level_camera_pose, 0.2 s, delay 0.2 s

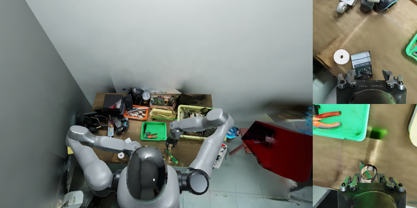R 136 1407 406, -8 97 -21, 99 10 11, 42. L -171 1396 371, -15 97 21, 82 0 57, 71. Camera 1475, 1 86 50, 100 -2 0
R534852351492597479599510511042 L457849343485597521582500557071

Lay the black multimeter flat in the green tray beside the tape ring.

R534852351492597479599510511028 L456849340483596520577500564072
